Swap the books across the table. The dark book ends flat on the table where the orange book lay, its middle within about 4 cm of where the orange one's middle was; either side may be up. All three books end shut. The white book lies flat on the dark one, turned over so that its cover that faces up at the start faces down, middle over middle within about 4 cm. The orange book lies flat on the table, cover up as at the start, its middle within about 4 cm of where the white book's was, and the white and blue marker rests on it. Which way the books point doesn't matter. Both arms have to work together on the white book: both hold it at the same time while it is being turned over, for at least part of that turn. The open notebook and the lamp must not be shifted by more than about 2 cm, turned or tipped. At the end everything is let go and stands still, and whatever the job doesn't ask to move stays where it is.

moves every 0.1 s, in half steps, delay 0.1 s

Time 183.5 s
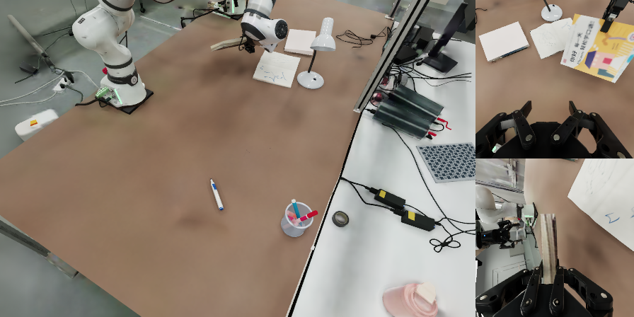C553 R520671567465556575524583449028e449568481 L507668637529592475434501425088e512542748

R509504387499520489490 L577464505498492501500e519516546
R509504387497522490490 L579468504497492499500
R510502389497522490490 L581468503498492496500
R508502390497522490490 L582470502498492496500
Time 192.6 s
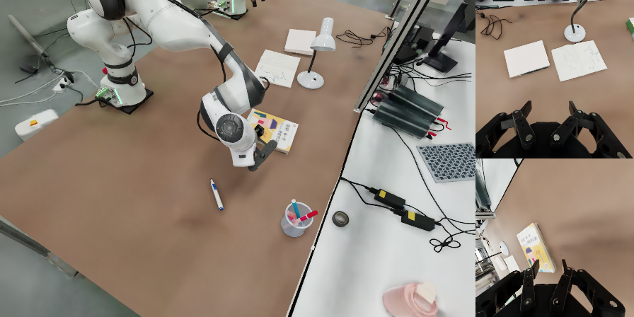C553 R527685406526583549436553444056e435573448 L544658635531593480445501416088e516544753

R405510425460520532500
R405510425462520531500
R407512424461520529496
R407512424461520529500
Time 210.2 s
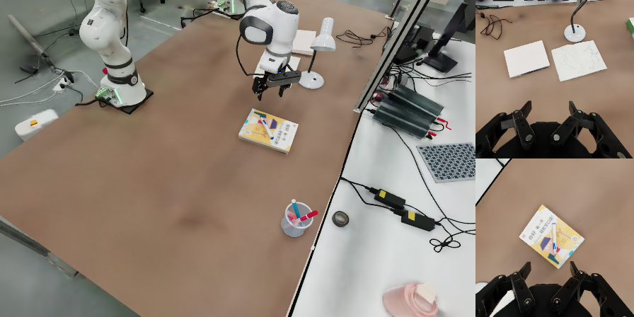C553 R545671457500600500405500470089e439557488 L544658635531593480445501416088e516544753

R504502500
R504502500
R504502500
R504502500
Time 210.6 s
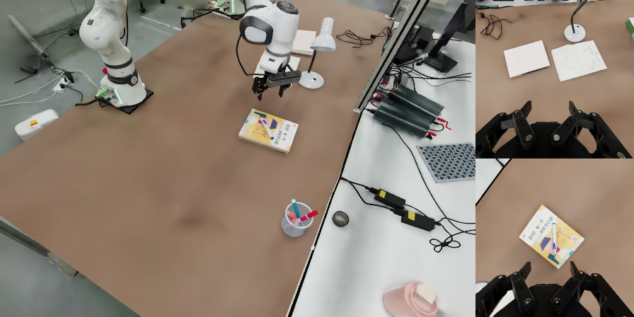C553 R545671456500600500405500470089e439557488 L544658635531593480445501416088e516544753

R504502500
done
